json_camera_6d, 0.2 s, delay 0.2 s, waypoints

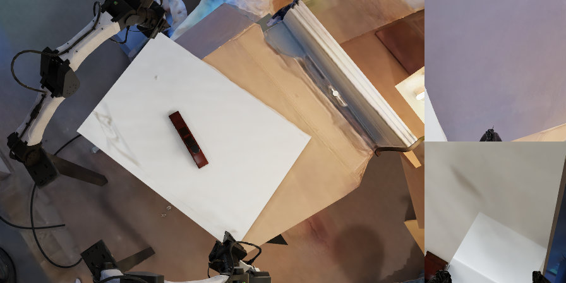R 34 296 1307, -11 -49 87, -64 70 31, 41. L -149 -384 1420, 49 -3 87, 56 -76 -34, 0. Camera 1406, 0 -18 -98
{"right": {"position": [0.034, 0.296, 1.307], "rotation": [0.758, 0.523, 0.389, -0.642, 0.701, 0.310], "gripper": 0.041}, "left": {"position": [-0.149, -0.384, 1.420], "rotation": [-0.671, -0.653, 0.352, 0.558, -0.757, -0.341], "gripper": 0.000}}

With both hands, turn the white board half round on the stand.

{"right": {"position": [0.025, 0.298, 1.298], "rotation": [0.758, 0.533, 0.377, -0.645, 0.699, 0.308], "gripper": 0.041}, "left": {"position": [-0.133, -0.391, 1.427], "rotation": [-0.659, -0.672, 0.337, 0.549, -0.737, -0.394], "gripper": 0.000}}
